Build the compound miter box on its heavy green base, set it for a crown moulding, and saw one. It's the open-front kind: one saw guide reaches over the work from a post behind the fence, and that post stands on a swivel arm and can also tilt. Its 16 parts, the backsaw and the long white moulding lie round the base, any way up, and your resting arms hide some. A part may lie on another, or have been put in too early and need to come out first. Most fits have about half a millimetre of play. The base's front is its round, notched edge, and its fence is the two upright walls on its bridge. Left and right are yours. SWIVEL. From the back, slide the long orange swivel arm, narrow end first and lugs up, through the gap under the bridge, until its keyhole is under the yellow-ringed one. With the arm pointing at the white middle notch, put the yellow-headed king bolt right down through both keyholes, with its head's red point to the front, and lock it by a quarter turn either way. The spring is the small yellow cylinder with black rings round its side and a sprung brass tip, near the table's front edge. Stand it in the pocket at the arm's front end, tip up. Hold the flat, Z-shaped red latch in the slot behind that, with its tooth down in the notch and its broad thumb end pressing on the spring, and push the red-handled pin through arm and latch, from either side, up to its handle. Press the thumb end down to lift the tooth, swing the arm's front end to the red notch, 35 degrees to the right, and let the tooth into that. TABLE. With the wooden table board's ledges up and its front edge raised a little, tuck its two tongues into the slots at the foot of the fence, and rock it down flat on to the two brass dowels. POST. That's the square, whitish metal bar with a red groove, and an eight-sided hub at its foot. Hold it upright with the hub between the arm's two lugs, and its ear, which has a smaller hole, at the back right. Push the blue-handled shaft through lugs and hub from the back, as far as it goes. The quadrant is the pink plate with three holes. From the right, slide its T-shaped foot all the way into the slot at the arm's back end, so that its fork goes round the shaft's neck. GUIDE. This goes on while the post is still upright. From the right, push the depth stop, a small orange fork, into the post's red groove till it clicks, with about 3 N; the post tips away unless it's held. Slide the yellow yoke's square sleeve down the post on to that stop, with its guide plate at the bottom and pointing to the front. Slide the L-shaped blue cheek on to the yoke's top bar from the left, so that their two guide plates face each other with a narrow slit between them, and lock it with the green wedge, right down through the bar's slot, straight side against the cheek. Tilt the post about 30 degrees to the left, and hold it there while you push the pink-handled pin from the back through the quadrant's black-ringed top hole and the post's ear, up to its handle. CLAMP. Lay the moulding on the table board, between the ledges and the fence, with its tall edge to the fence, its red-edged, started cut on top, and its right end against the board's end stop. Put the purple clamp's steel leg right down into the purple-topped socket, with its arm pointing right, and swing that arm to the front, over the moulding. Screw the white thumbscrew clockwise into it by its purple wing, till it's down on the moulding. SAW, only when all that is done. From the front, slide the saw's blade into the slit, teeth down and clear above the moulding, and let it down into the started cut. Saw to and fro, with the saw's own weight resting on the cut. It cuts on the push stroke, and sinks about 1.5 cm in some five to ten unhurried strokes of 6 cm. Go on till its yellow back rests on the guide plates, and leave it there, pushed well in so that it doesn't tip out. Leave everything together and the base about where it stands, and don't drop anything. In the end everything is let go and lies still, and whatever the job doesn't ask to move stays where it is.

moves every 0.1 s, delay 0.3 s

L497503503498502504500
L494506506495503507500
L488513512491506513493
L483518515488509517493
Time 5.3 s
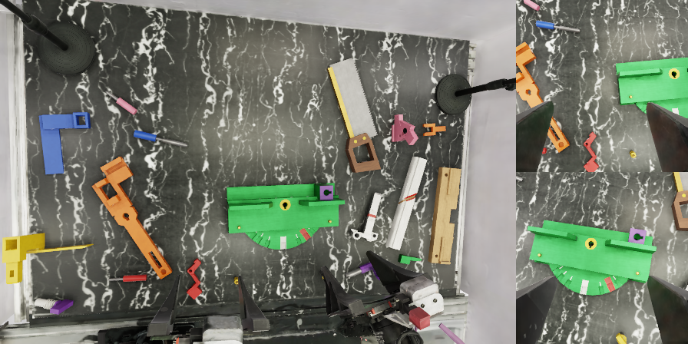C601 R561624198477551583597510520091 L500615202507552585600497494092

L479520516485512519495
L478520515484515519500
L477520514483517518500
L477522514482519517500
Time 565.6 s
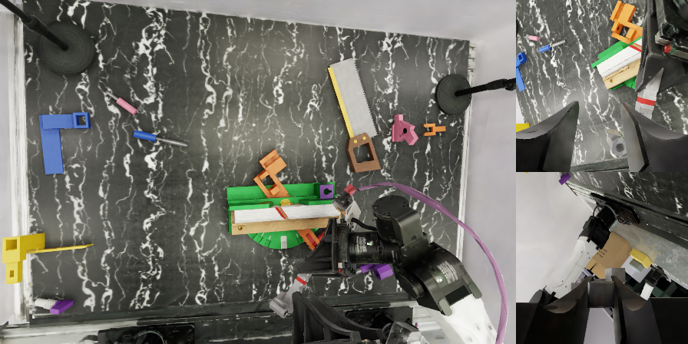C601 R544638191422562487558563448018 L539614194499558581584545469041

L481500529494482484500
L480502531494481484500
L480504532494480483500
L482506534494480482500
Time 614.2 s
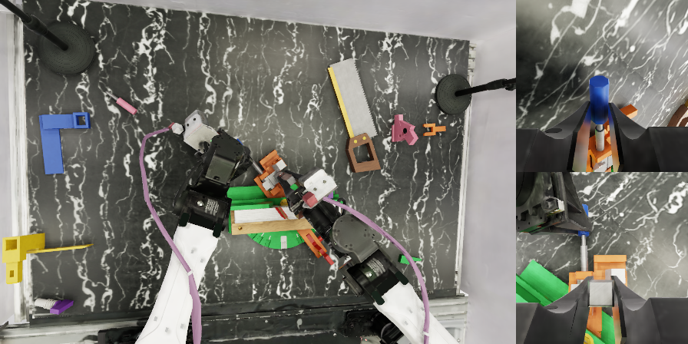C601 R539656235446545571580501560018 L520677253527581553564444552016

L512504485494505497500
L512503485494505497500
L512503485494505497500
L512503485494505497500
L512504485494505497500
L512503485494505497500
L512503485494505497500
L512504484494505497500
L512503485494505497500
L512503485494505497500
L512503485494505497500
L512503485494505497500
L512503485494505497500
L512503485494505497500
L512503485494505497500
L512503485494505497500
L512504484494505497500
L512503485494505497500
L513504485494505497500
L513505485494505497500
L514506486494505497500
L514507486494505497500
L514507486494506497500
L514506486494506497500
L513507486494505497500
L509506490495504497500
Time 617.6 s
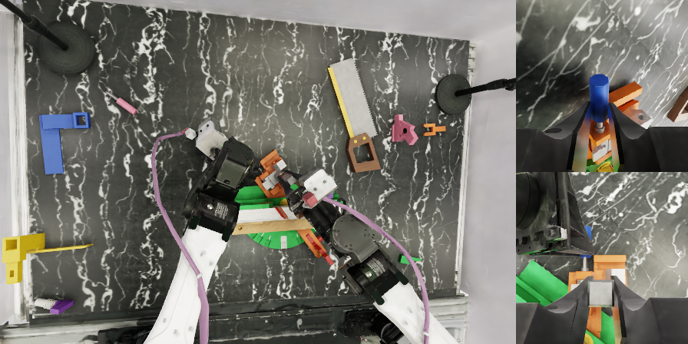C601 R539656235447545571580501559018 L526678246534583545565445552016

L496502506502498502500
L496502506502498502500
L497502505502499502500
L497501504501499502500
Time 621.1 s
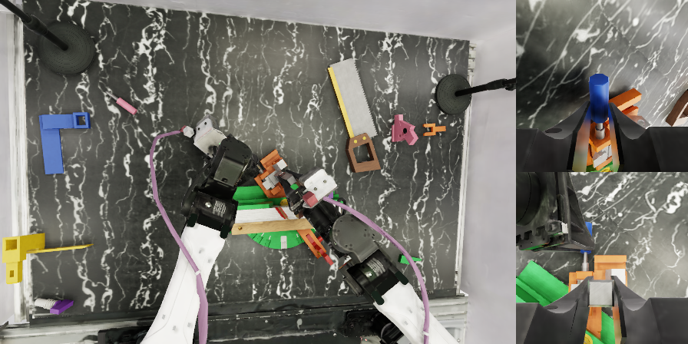C601 R539656235447545572581501559018 L526678248533582547565444551016

L507501487
L507501487
L507501487497501500500
L507501487497501500500
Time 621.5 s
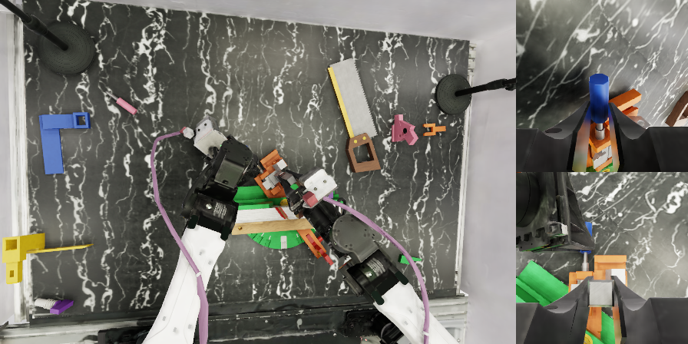C601 R539656235447545572581501559018 L526678248532581548565444551016

L506501487497501500500
L506501487496502499500
L506501488496502498500
L507501489496503498500
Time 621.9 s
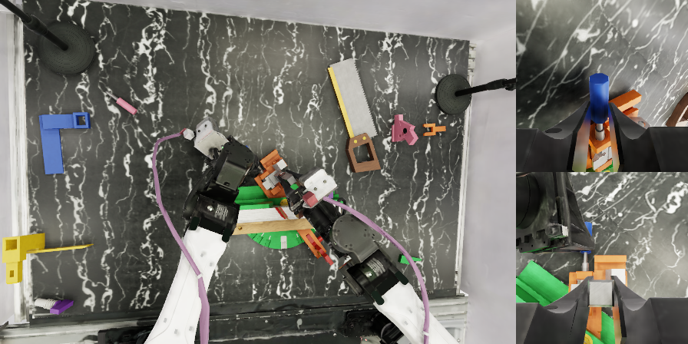C601 R539656235447545572581501559018 L526678248530581550565444552016

L507500490496503498500
L506501491496503498500
L506501491497503498500
L506500491497503498500
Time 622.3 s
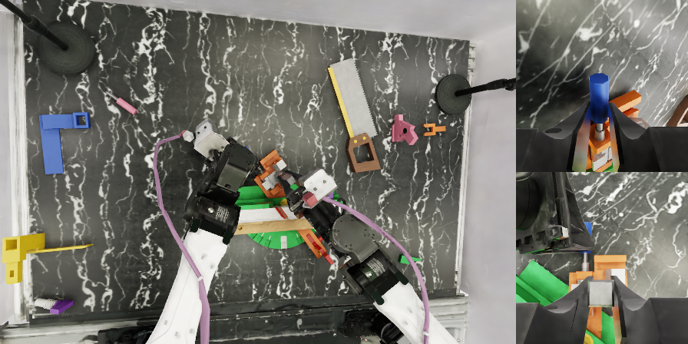C601 R539656235447545571580501560018 L525678248530581550565444552016

L506501492497503498500
L506500492497502498500
L505501492497502498500
L505501493497502498500
L505501494497502498500
L504501495498502499500
L501500498
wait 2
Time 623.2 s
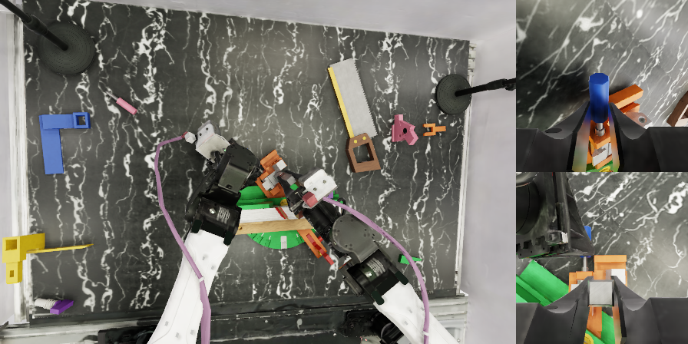C601 R539656235446545571580501560018 L526678246531582548564445553016

L502500498
L503500496
L504500495
L502501497
L500500499
L501500498
hold
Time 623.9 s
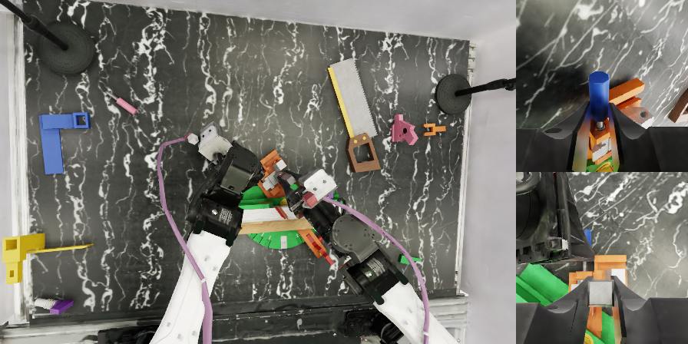C601 R539656235446545571580501560018 L528679244533583546565445553016

hold
hold
hold
hold
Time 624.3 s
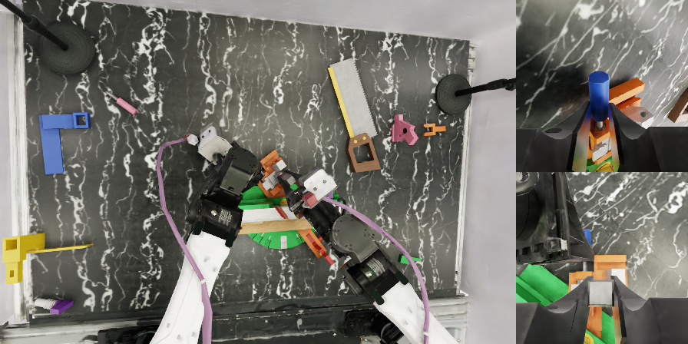C601 R539656235446545571580501559018 L528678244533582546565445553016

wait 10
L500500500501500501490
L500500500500500500490
L500500500500500500519
L500500500500500500519
L500500500500500500516
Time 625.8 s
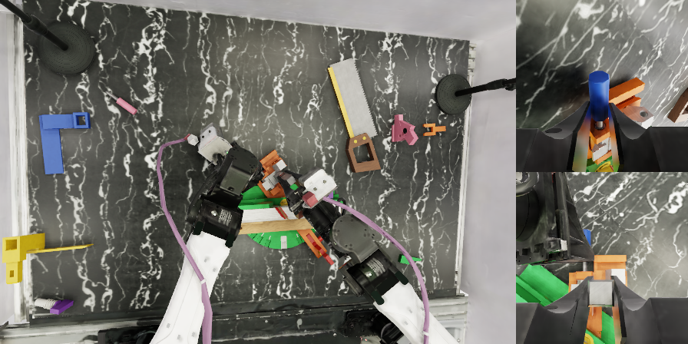C601 R539656235446545571580501559018 L528678244533582546565445553016

L494496513505497501500
L494496512505497501500
L495496512505497501500
L495496512505497501500
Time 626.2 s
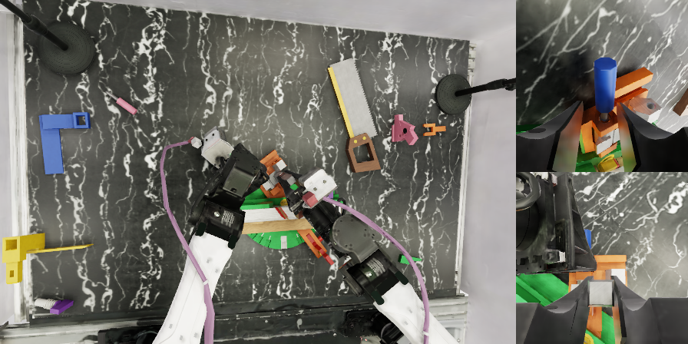C601 R539656235446545571580501559018 L529679241534584542566447553033

L492490507504497501500
L490482503504498501500
L488474500505498500500
L486467497504498500500
L488472500504498500500
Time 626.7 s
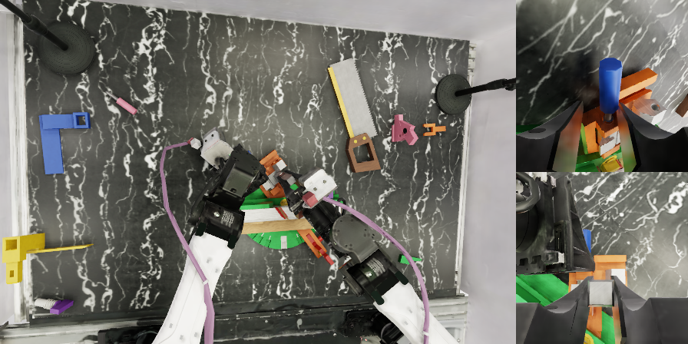C601 R539656235446545571580501560018 L529680240534585542566447554033

L493479504504498500500
L494488510505498500500
L494492512505498500500
L495491514506498500500
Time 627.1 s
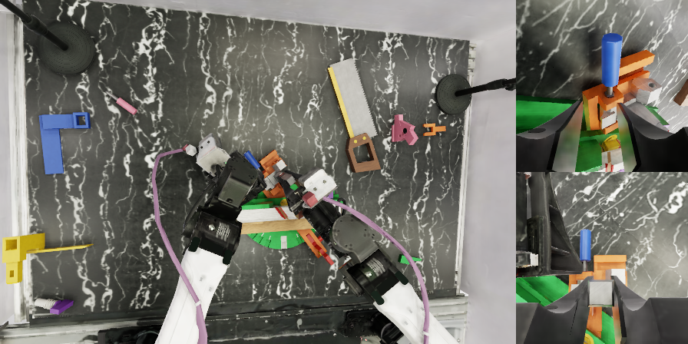C601 R539656235446545571580501560018 L526674236534585541566448554033

L496489516507497499500
L497489515507498499500
L498489515507498499500
L498490513506498499500
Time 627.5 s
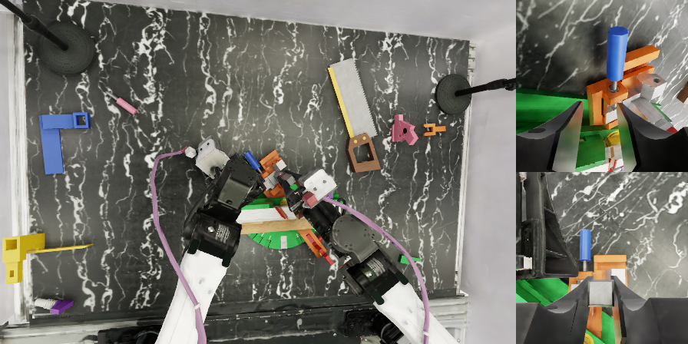C601 R539656235446545571580501560018 L526674235533586539567449554033

L498492511504498500500
L498495507503498500500
L499497505
L500497503
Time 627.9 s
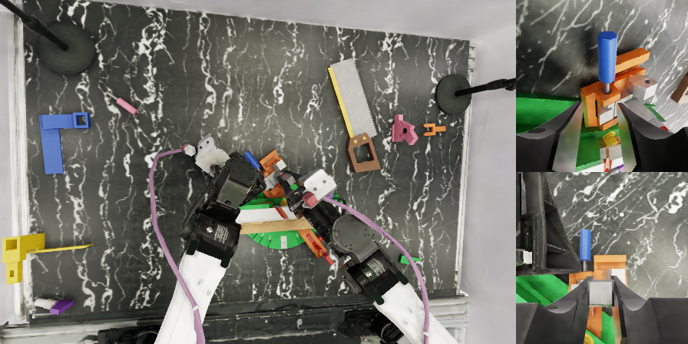C601 R539656235446545571580501560018 L526672238534583543566446553033

L500498502
L500498501
L501498501
L501498501
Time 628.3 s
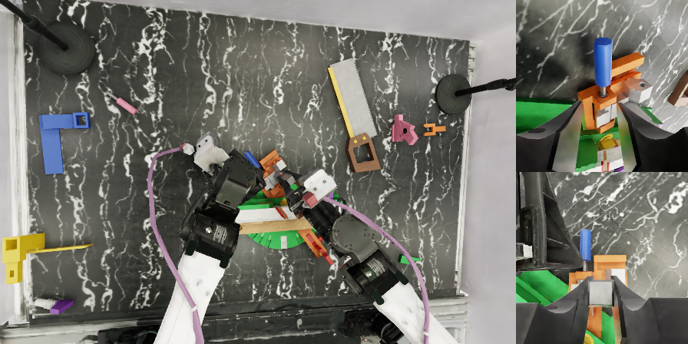C601 R539656235446545571580501560018 L526672239533583545565445552033

hold
L501498501
hold
hold
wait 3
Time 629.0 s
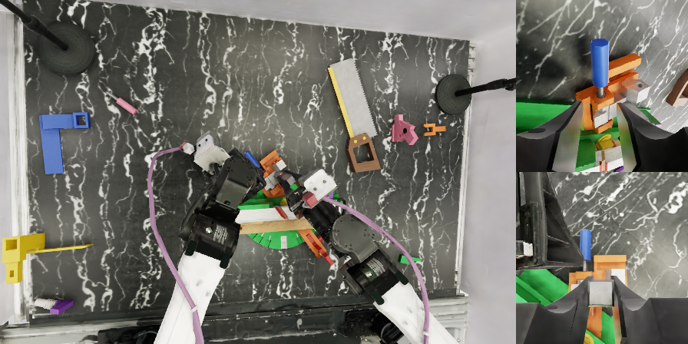C601 R539656235446545571580501560018 L526671239533583545565445552033

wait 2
R500500500500500500525 L500501498
R500500500500500500525
R499500500500500500524
hold
R500502499
R500502498
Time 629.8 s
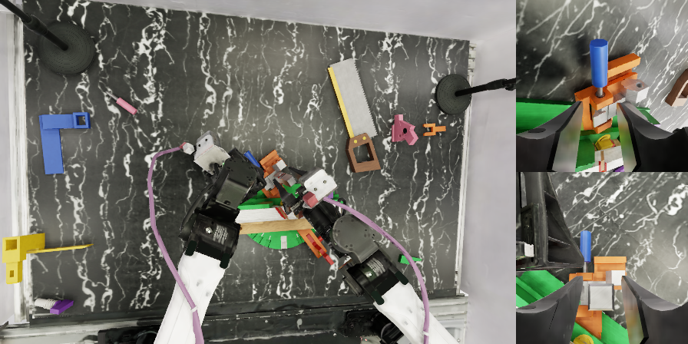C601 R538656235446544572580501560042 L526671239533583545565445552033

R500502498
R504499494
R508496490
R510494487
R510498487
R510504487497500498500
R510510487496500497500
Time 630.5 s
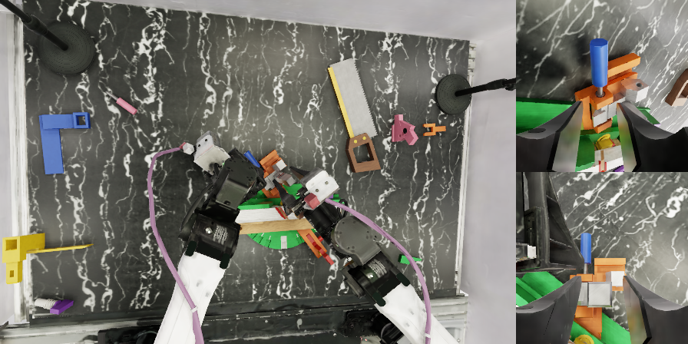C601 R539653235446542572580501560042 L526671239533583545565445552033

R511514486495500496500
R511511486496500496500
R511508487496500497500
R510508487496500497500
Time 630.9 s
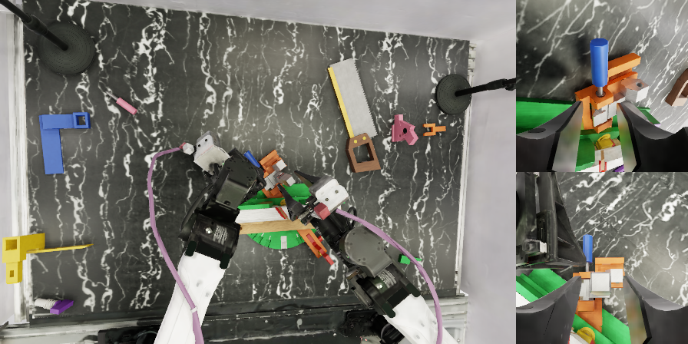C601 R540650233445541573580501560042 L526671239533583545565445552033

R508510489496500497500
R507513491496500497500
R506515493496500497500
R506516493496500497500
